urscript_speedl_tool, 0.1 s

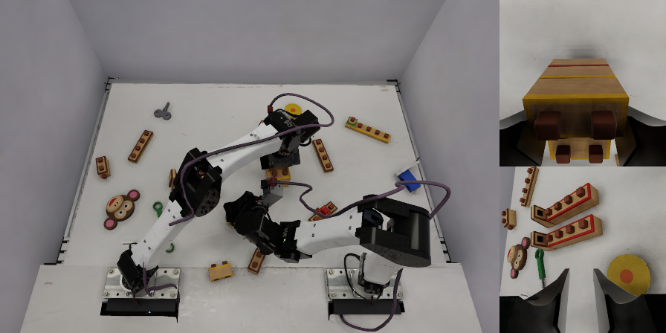R -42 864 356, -41 39 82, 75 65 6, 26. L 93 885 510, -8 91 41, 99 1 17, 64. Camera 965, 1 87 49, 100 -1 0

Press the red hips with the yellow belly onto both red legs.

speedl(in_tool([0.000, 0.000, 0.000, 0.00, 0.00, 0.00]), a=5) # right
rq_move(181) # right
speedl(in_tool([0.050, -0.132, -0.025, 0.02, -0.02, 0.01]), a=5) # left
rq_move(193) # left
